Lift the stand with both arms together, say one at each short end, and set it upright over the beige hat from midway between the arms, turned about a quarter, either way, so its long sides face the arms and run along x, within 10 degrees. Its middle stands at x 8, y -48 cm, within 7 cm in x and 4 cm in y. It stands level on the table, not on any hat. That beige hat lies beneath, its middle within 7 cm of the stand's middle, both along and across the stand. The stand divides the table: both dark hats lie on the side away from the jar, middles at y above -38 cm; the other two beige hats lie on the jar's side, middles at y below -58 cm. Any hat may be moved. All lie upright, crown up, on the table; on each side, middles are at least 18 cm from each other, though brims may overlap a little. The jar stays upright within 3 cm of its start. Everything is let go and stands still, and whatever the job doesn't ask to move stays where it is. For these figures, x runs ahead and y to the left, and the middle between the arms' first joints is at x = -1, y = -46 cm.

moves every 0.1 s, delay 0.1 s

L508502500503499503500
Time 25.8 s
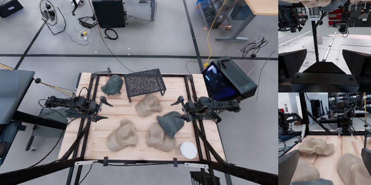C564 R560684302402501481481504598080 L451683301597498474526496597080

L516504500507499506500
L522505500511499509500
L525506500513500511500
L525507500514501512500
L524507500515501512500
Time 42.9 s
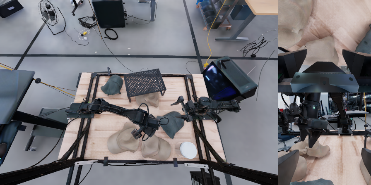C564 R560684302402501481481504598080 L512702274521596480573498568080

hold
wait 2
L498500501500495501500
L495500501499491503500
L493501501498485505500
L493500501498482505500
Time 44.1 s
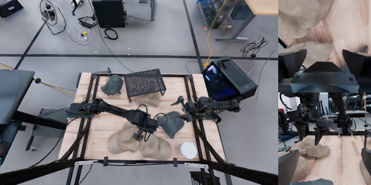C564 R560684302402501481481504598080 L507702275517598486535507593080

L494500502499480505500
L495501502499480504500
L495500502499480504500
L494500501499480504500
L494500501499480504500
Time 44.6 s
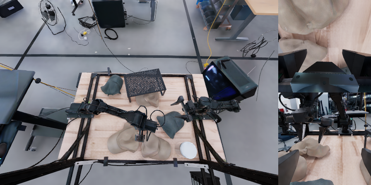C564 R560684302402501481481504598080 L504702275514599490504509599080

L494500502500480504500
L493500502500480504500
L494500501500482504500
L494501501500485504500
L495500501501488503500
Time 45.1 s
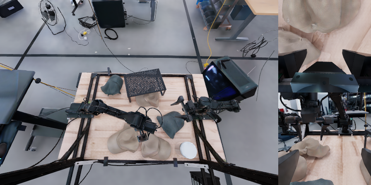C564 R560684302402501481481504598080 L501702276509599495468508595080

L495501502501489503500
L496500501501489502500
L497500501500492501500
L498500500500497501500
hold
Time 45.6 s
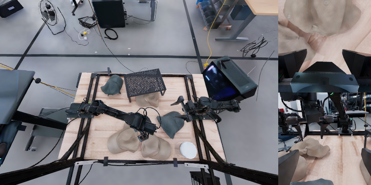C564 R560684302402501481481504598080 L499702276507600497455505589080

hold
hold
hold
L500514501501500503500
L500528501502500505500
L499537500503500506500
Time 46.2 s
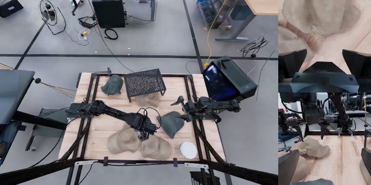C564 R560684302402501481481504598080 L499707276503600499455502589080

L499538500503500506500
L499529500502500505500
L498524499
L498523499
L491517495
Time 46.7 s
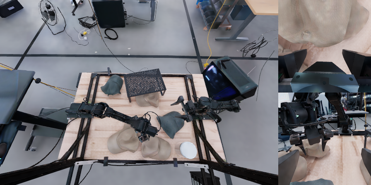C564 R560684302402501481481504598080 L498722276496600501455497589080

L485507491
L482502486500505500500
L481501483500509500500
L475500483500510500500
L469500484500509500500
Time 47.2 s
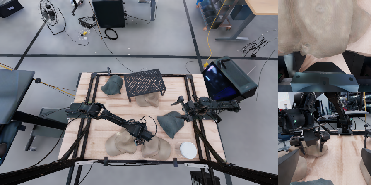C564 R560684302402501481481504598080 L489724270497600502463497593080

L471501491500505500500
L475501497
L489488502
L500475502
L509461503500498500500
